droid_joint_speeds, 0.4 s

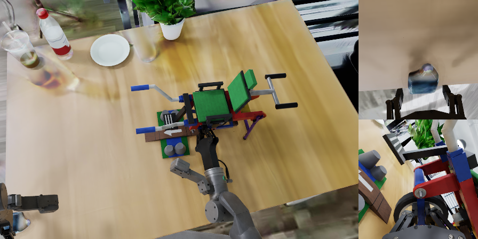R joints 2 10 -45 -74 -43 10 -33, 480 -13 76, 96 27 0, 13 -48 87, 11. L joints -66 101 111 -118 1 44 -48, 157 505 42, -9 25 -96, -94 -35 0, 71. Camera 123 25 878, 43 4 -90, 10 -100 0

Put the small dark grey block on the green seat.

[0.00, 0.00, 0.00, 0.00, 0.00, 0.00, 0.00, 1.00, 0.01, -0.07, 0.08, 0.09, -0.07, -0.03, 0.13, 0.00]
